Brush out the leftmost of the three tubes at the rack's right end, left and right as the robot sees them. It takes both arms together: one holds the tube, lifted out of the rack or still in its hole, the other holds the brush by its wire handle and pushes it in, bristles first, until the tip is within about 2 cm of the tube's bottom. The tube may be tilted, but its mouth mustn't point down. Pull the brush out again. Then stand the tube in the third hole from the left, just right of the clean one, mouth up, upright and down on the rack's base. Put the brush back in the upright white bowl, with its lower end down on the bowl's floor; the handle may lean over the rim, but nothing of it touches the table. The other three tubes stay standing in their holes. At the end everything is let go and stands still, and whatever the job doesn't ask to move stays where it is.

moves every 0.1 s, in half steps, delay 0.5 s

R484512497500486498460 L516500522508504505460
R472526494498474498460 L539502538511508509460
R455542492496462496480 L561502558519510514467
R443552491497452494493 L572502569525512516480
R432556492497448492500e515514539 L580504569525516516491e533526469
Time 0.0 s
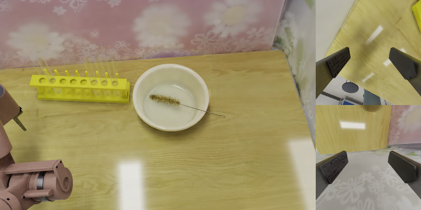C563 R604652345493596528494472596083e595533266 L401707328501600501569499573082e428674288

R430558494497450492500e508518545 L579504565524516518500e515530467
R428558496497448492500 L573502559526516518500
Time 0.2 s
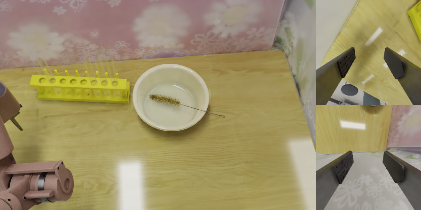C563 R601654345491596527484472595047e595533267 L403706333497600505570498571047e431674287

R428560498497450490500 L572500553527514516500
R426560499497450488500 L572500547527514516500e499530468
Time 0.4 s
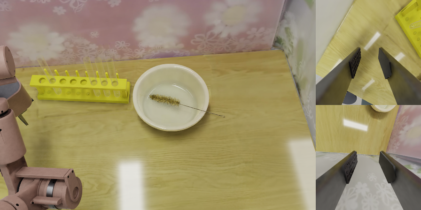C563 R594659345489596525467473590042e596534270 L409706341490598515573496569030e435676285

R426560499497448486500 L569498540527514516500e481532470
R430558502497448486500 L559498531527514516500
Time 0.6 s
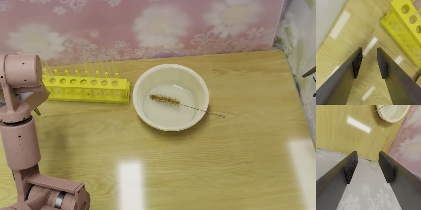C563 R587665344488597522449475583041e596536275 L418706349485596526576495564029e438679282

R431556504495450486500e473546550 L558496527529512515500
R435552504495450486500e483548553 L555496517529512515500e464530471
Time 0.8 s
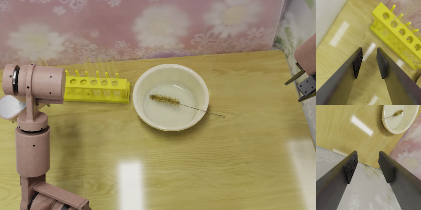C563 R579670344487597519434478572041e594539279 L423705355480591537580493560028e439681279

R437550504495446488500 L549494510527514514500e446528477
R445546505493448487500 L538492505527516516500
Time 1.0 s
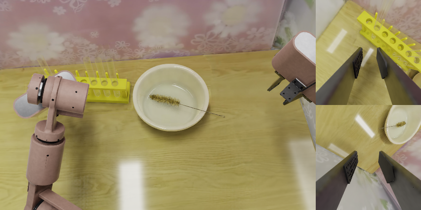C563 R571676345489598516420481558041e589543284 L431704360477585547583492555028e439684276

R447544505493450487500 L536490503529514515500
R455540506493450489500 L532492497529514515500
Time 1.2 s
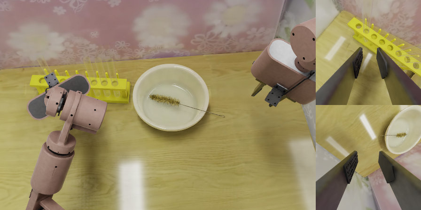C563 R562683346492599512408488538041e585549290 L438702365474576560586489550028e436688271

R459538504493450489500e505558553 L527492494529514515500e458526458
R468532503493450489500e515558554 L521492492529514515500e456524452
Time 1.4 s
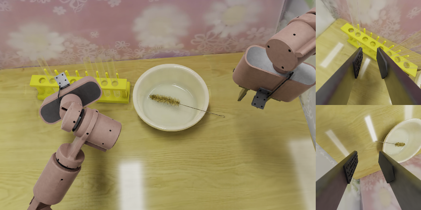C563 R557686347493599510403491523041e583552294 L442701366474570566588489546028e433690269

R474528504491448491500 L517492491527516514500
R480524504491450493500 L515492491527516512500
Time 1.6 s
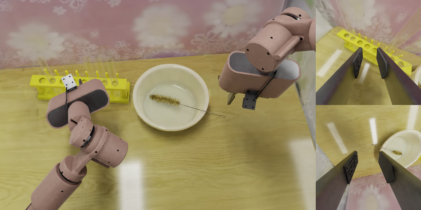C563 R551690348496600507400496505041e580558298 L445699367474560575591489540028e429693266

R484522503490450495500 L510490495527516512500e465522437
R492518501492450495500e517548534 L510492497527518514500e470520431
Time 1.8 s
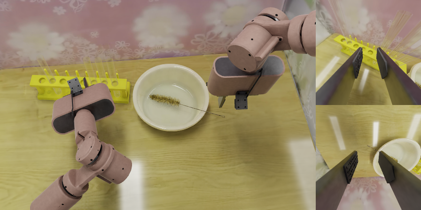C563 R547694348500600505401500485041e580563303 L448698367475550583593489534028e425696261

R496514500492450495500e523546532 L507496495525516512500
R502510500492450497500 L506496499525518514500
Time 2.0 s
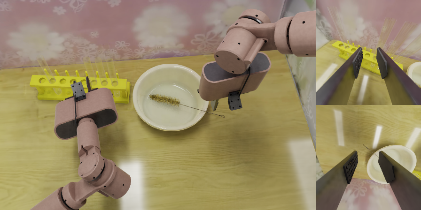C563 R543696349503600501408503461041e580570308 L450695367479537591596491526028e418698256

R504508498492452499500 L501494506525516514500e455502466
R506506499494464499500 L499500510515510509500e485504469
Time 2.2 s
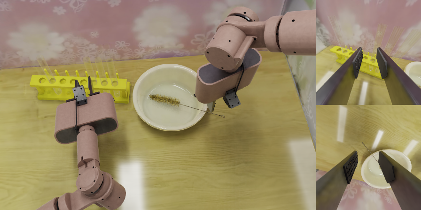C563 R542698349504600500415503448041e581574310 L451693367483528594598492520028e415700252

R506504499496476500500e523522516 L499504510506506505500
R506502499498488500500e521516514 L501502506
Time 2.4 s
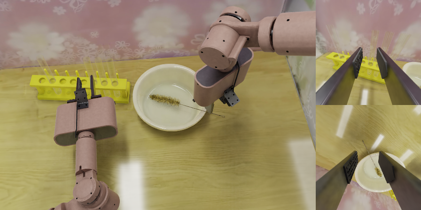C563 R541699350506600498426503432041e582578313 L453692366488518598599494514028e410701247

R504502498 Le509504493
R504502498 Le511504491
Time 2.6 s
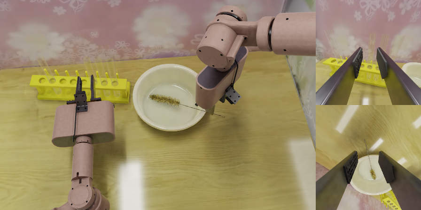C563 R541700350507600497443501418041e583581315 L452691368494507600600499506028e404701243

R502502498
R502502498
